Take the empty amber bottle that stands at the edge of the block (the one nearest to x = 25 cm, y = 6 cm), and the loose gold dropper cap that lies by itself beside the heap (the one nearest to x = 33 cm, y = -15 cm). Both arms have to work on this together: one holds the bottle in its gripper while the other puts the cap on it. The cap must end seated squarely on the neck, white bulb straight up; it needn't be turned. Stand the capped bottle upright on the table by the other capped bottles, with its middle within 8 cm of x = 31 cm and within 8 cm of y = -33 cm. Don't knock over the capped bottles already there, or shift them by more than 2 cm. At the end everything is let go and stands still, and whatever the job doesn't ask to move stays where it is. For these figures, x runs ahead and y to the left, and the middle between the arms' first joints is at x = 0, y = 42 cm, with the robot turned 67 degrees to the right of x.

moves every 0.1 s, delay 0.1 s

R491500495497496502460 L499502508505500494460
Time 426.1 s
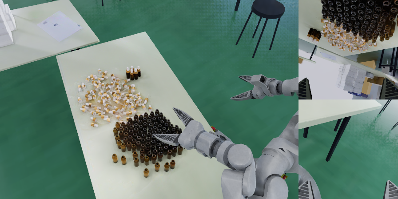C551 R614756484446563557541461582119e736715447 L513707396435537567440530426118e567709261

R481501491495493503460 L498503515509500487460
R474498488492490504460 L493505524515498478460e494485501
R468497482490486506463 L491509532519497471475e489481503
R465494480489484507473 L488516532518495468484
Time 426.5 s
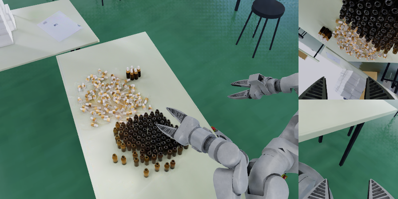C551 R605757478437565543531471590055e734716448 L512708404444539573451555432059e564706262

R463492478488483506495 L486515532517494468500
R462492478487482506500 L486514534516492468500
R462491476487482507500 L487515534515491468500
R463492477488482507500 L489517537511491467500
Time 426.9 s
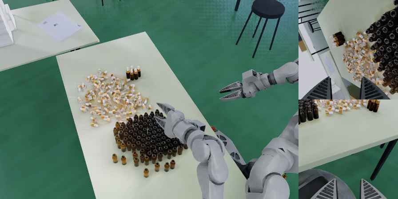C551 R590755468424564512508491599038e730719452 L507715417457545579491584447049e554700268

R463495477488482506500 L490518538509491467500
R465498479489483506500 L491514538505491471500
R467499481490483506500 L490512536502492474500
R471502481491484506500 L489509531504495478500
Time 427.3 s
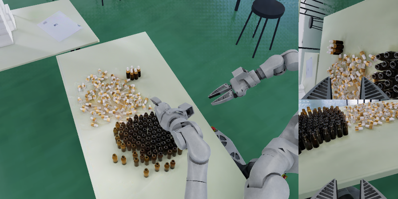C551 R576754459419556481483508598038e724717459 L504723432470554579538582458049e541693280

R483502490495491503500 L492503519499496489500
R482498492496491504500 L490494520496494489500e464509539
R475494489495487508500 L487483530495492486500e444515561
R466487488494482512500e457545529 L482479541494491480500e431518582
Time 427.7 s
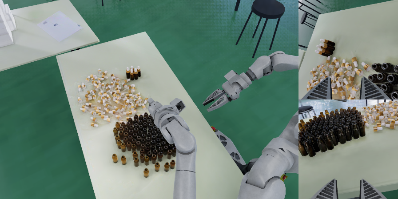C551 R570759452422551465470518594038e718719464 L502733437477560577555573460049e535693288

R459484487495478515500e440567527 L482479553491490475500e422512604
R451482479493474518500e424579524 L487479568489490471500e419498623
R442480466494468520500e405580523 L499484585484492468500e418479647
R436481455496464521500e391571521 L513490600478494466500e422457668
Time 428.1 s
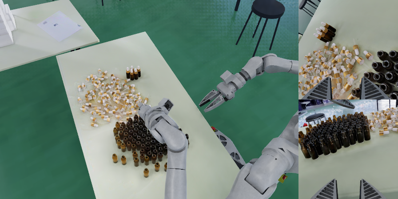C551 R566762453422541453458521588038e708733468 L490738436477564573569563466049e528701295

R436480451500464521500e386553519 L526501610470494466500e433430692
R441482455503467519500e393532514 L536512614462494467500e451405712
R455481472505477515500e418511509 L539512605456492474500e474382714
R468486486505486512500 L535510590452490482500e501364711
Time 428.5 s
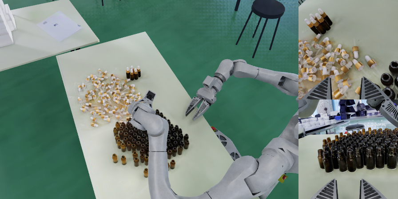C551 R547761439440526425424511564038e677751472 L488750449495574567588534468049e516707317

R481495491504491507500 L522495567455489493500e521362682
R488499493503493504500 L502481542460487503500e536369649
R494500497502496502500e490491506 L484467522470487510500e540390606
R497499499e499492506 L475458510483489512500e536420563
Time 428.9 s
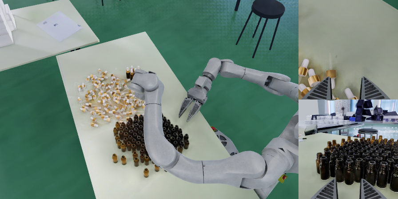C551 R541760435448525418416501554038e662751473 L500762466510592537593505463049e512690355

R498497504 L482458509496494509500e522456526
R499498502 L495478506501499503500
R499499501 L500496501
R499499501
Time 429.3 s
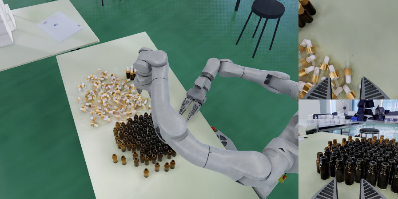C551 R540760435448526418415500553038e662749474 L494751469499596529595510470049e520672369

hold
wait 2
R496504494500500500491 L501509502499499497475
R492509488500500500491 L500519503498498495475
R489514481 L500530504497498493491
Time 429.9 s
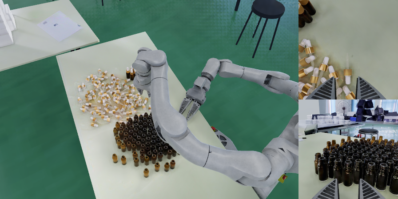C551 R539760434448525419416500554030e661750474 L494753469501596529595508470028e520673370

R487516478e495502498 L501535505497498492500
R490511481e497498501 L502530505498499496500e506506515
R492500490 L504524505e504502508
R494499491 L499510505
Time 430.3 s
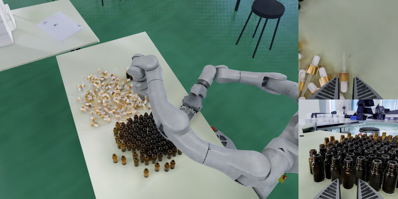C551 R534765427448525418416500554028e660750473 L495765471508596525596499472023e522676376

R495501489 L500507502
R496502490 L502506501
R496502491e499496503 L503505500e502493500
R498503493e500494505 L502503499e503490500
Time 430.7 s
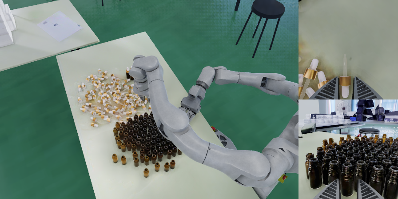C551 R532765423448525418416500554028e658751472 L496768472508596526596500472023e523677377

R500500500 L500500500
R500500500 L500500500500500500500
L502507497
L500503498
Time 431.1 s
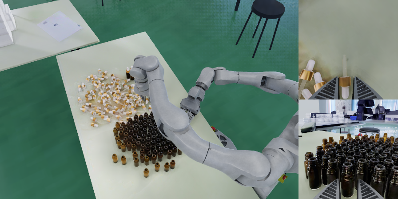C551 R532765423448525418416500554028e658749473 L497768472509596526596499472023e523676377

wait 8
R500500499
R499500498 L500499500
hold
Le502495501
Le502495501
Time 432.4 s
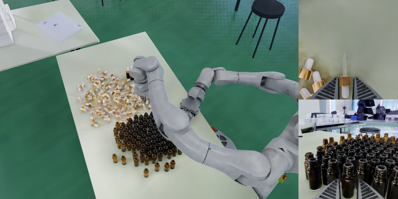C551 R531765422448525418415500553028e658749473 L497768472509596525596498472023e523676377

hold
hold
hold
hold
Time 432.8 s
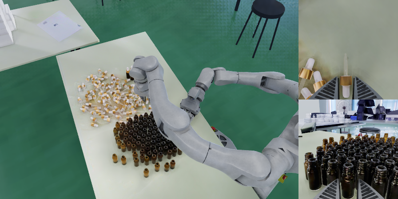C551 R531765422448525418416500554028e658749473 L497768472509596525596499472023e523675377

hold
hold
hold
hold
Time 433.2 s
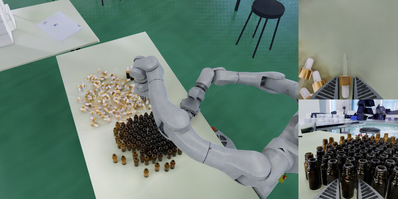C551 R531765422448525418416500554028e658749473 L497768471509596525596498472023e523675377

hold
R500500500500500500485 L500500501500500500489
R500500500500500500485 L500500500500500500489
R500500500500500500492 L500500500500500500494
R500500500500500500493 L500500500500500500495
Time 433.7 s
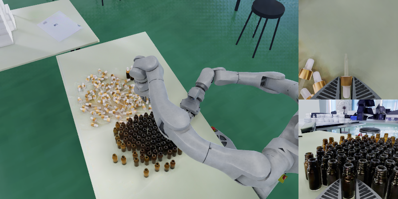C551 R531765422448525418416500554021e658749473 L497768472509596525596498472018e523675377

R500500500500500500493 L500500500500500500495
L499500500500500500505
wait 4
R501499502 L501496500
R502498504 L500493500
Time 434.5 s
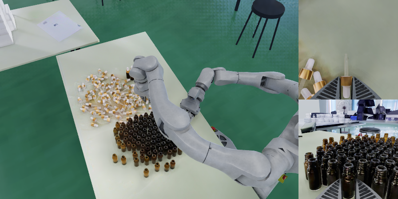C551 R531765422448525418416500554021e658749473 L497768472509596525596498472018e524675377

R504496507 L499484500
R505494508 L499477500
R506491512 L497472503508513505500e493481475
R508487514 L495472505515526511500e480486450
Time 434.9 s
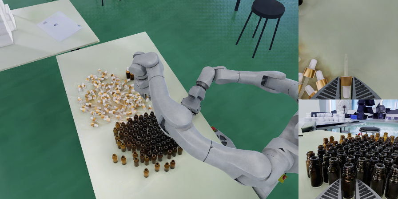C551 R533765424448526418415500553021e659748474 L497762472509596526595499468018e524672375

R506486518499502500490e510487510 L494466503518529514500
R503487521499504500490e511487510 L499466500518529514500
R498488527500506501490 L500467498518528517500
R495488529500508501490 L500469497517527519500
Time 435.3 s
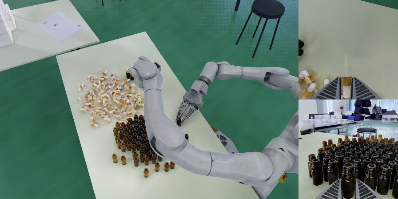C551 R535761431446526420417501556020e663745477 L497749474506589546572528436018e517669354

R492488532500510500490 L500470496515526522500
R491490533500511500490 L498472497514524524500
R489490534500513500490 L499474498513523525500
R489491534499513500490 L500476500512522526500
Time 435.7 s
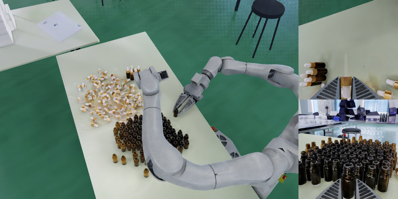C551 R531757444435526429426500568020e667742479 L496738473498578563530561426018e514671335

R490493534499513500490 L504478503510521528500e500512475
R489493534500513500490 L507479505509521529500e500513479
R489493534500513500490 L513489506508521528500
R489492534499513500490 L516489508508520528500
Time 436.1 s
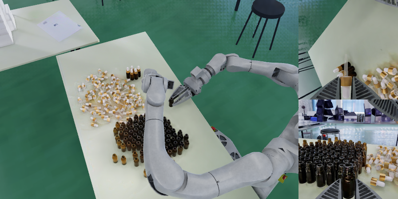C551 R526754458422526443441500580020e671741480 L497727476489564576478573435018e515675326

R489492534499512500490 L519490511508520529500
R489492533499512500490e502504498 L520493512507519529500
R489492532500512500490e501505497 L521498513506518529500
R490497527499511500490 L521499514506518530500
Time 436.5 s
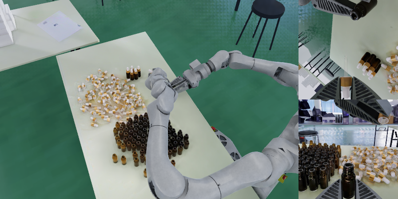C551 R521750472413526458456499590020e673741480 L503722481486549586432558456018e515678322

R491496526499510500490 L520502513506517531500e497518499
R492494524499509500490 L519504513507516531500e496520500
R493494519500507500490 L520517509504513526500
R495494514500506501490 L520508508504512523500
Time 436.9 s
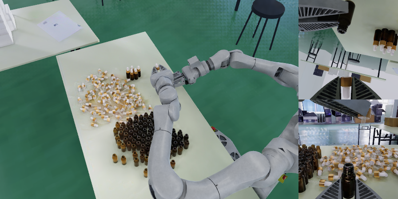C551 R517750483408526470469500595020e673741479 L510720487488533594404521480018e514682322

R496493510499504501490 L515503506503509516500
R497496508499503500490 L511504502502505509500
R498497506 L506502501501502504500
R499495503 L503502500
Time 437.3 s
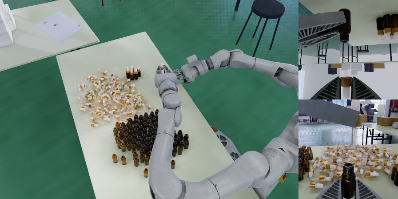C551 R515749487407527475474500597020e673741479 L515722489491527596400501491018e513685322

R500495502
R500496502
R500498501
hold
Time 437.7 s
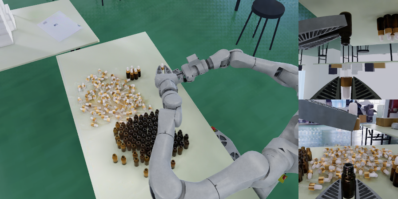C551 R515748487407526476475500597020e673741479 L515722489491527596400500491018e513685322

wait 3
L501502499
L501505498
L500510498
L500513498
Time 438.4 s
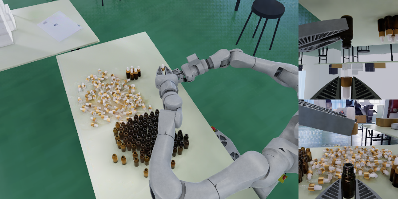C551 R515748487407526476475500597020e673741479 L516723488492527596400500491018e513686322

L501516498
L500518499
L500519499
L500520499
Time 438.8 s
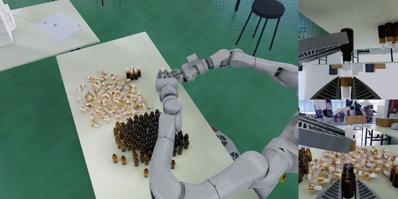C551 R515748487407526476475500597020e673741479 L516729488492527596400500491018e513688322

L499515500
L499510500
L499505500
L499502500
